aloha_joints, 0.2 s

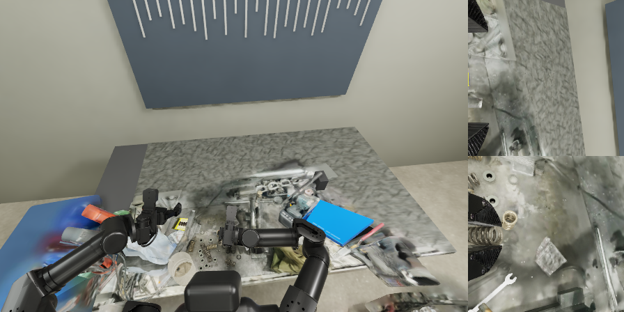R joints -80 -39 90 -125 -140 -9 -82, 433 -26 107, 44 9 -89, -14 -98 -17, 24. L joints 16 107 44 -133 143 30 53, 478 228 364, 81 -10 -58, -15 -99 -3, 105. Camera -83 -59 1214, 70 -3 -71, -6 -100 -2
[0.285, 1.874, 0.769, -2.317, 2.492, 0.518, 0.930, 1.00, -1.394, -0.686, 1.574, -2.188, -2.444, -0.157, -1.424, 0.23]

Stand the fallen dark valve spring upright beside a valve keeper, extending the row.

[0.285, 1.874, 0.769, -2.317, 2.492, 0.518, 0.930, 1.00, -1.377, -0.704, 1.709, -2.326, -2.209, -0.247, -1.419, 0.13]
